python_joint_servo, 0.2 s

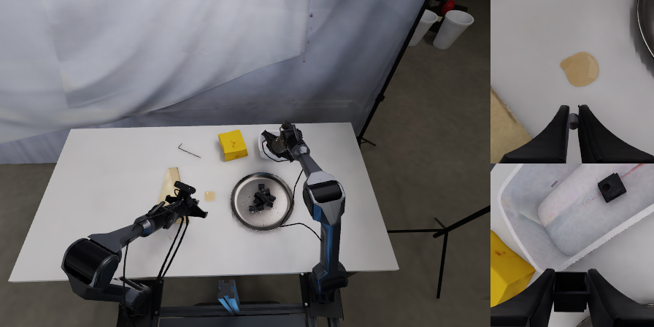R joints 17 124 -100 5 46 52, 520 -197 112, 42 14 -89, -61 -69 -40, 26. L joints -31 90 -36 0 3 0, 313 127 84, 55 -29 -79, -48 -88 -1, 7. Camera -117 -44 1026, 53 -3 -85, -6 -100 0
right.servo_j([0.301, 2.156, -1.743, 0.092, 0.804, 0.914])
right.gripper.move(0.026)
left.servo_j([-0.548, 1.567, -0.627, 0.005, 0.053, 0.001])
left.gripper.move(0.007)

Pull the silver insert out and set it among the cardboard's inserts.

right.servo_j([0.276, 2.250, -1.852, 0.008, 0.734, 0.920])
right.gripper.move(0.000)
left.servo_j([-0.464, 1.556, -0.667, -0.070, 0.257, 0.082])
left.gripper.move(0.000)
